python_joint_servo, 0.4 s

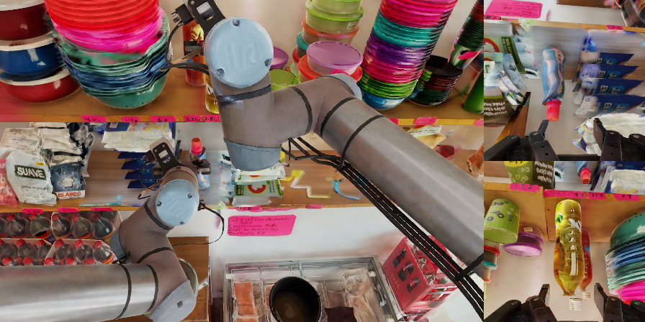R joints 118 -100 99 -155 -111 10, 504 3 582, 92 8 -39, -8 100 0, 60. L joints 28 -96 139 -167 -37 -49, 499 105 256, 87 8 -49, -9 100 0, 59. Camera -112 2 863, 71 -7 -70, -5 -100 5
right.servo_j([2.056, -1.739, 1.735, -2.698, -1.937, 0.182])
right.gripper.move(0.060)
left.servo_j([0.486, -1.680, 2.433, -2.914, -0.646, -0.856])
left.gripper.move(0.059)

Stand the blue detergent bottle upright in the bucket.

right.servo_j([2.038, -1.749, 1.709, -2.681, -1.914, 0.164])
left.servo_j([0.475, -1.174, 2.303, -3.419, -0.386, -0.800])
left.gripper.move(0.060)
